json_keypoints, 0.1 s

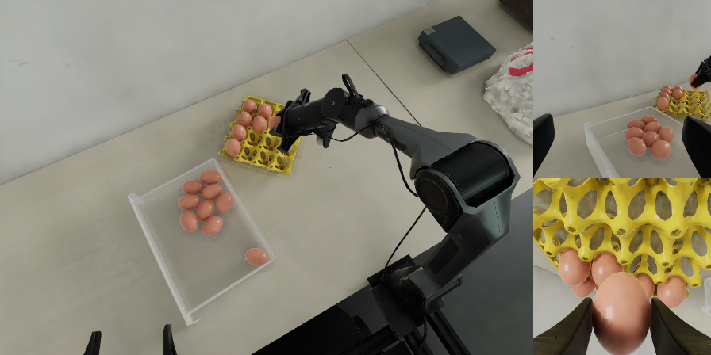R 471 -222 124, 54 32 -78, -64 76 -14, 42. L 167 205 247, 92 -39 -1, -39 -91 -11, 99. Camera 117 -13 755, 35 -17 -92, -46 -89 -1
{"right": {"points": [405.5, -260.3, 217.7, 490.5, -245.6, 128.7, 450.8, -198.4, 120.3]}, "left": {"points": [56.1, 251.7, 248.7, 143.6, 150.7, 240.1, 189.7, 259.3, 253.7]}}

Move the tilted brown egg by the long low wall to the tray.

{"right": {"points": [436.4, -303.1, 213.6, 526.1, -293.4, 129.7, 503.1, -242.6, 129.5]}, "left": {"points": [56.1, 251.7, 248.9, 143.6, 150.7, 240.5, 189.7, 259.4, 254.0]}}
